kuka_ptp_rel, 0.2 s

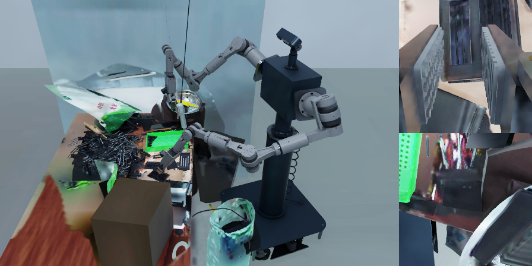R joints -54 76 121 -106 20 147 -1, 461 -416 183, 2 0 -100, -1 -100 0, 81. L joints 13 92 -32 -47 -68 56 -2, 639 6 76, 29 -43 -85, -82 -58 1, 21. Camera 946 1414 1274, -28 -78 -56, -94 34 0

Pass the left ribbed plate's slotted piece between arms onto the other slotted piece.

L: PTP_REL {A1 -0.42, A2 0.46, A3 -0.03, A4 0.48, A5 -0.18, A6 -0.04, A7 0.18}
L: GRIP(14.8)
